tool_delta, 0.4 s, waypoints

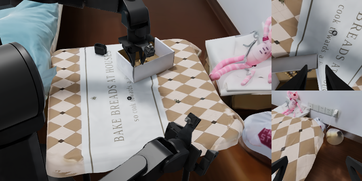R 173 694 598, 71 39 58, 63 -1 -77, 99. L 4 655 917, 3 100 -5, -90 1 -43, 31. Camera 764, 0 65 76, 100 0 0

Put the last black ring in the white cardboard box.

R500500500500500500499 L540549554498493513509
